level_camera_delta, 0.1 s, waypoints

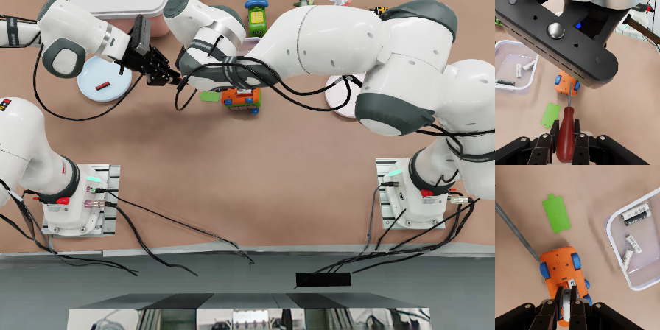R -60 908 531, 28 96 2, 36 -13 93, 13. L -224 866 527, 71 70 -8, 11 -23 -97, 23. Camera 1030, -1 96 28, 100 1 0

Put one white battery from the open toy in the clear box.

R502500551496482516487 L500499500500499499478
